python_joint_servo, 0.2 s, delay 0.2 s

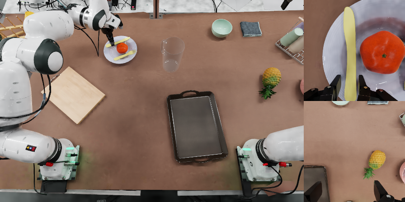R joints 4 -1 -8 -90 1 83 -7, 520 -545 477, -10 1 -99, 8 -100 -2, 89. L joints -14 50 -6 -78 6 128 45, 701 299 54, 0 0 -100, -92 -39 0, 34. Camera -89 14 1026, 36 2 -93, 0 -100 -2
right.servo_j([0.078, -0.012, -0.136, -1.564, 0.023, 1.450, -0.121])
right.gripper.move(0.089)
left.servo_j([-0.250, 0.870, -0.104, -1.357, 0.112, 2.231, 0.777])
left.gripper.move(0.034)

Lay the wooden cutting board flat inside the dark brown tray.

left.servo_j([-0.212, 0.678, -0.107, -1.529, 0.097, 2.213, 0.770])
left.gripper.move(0.021)
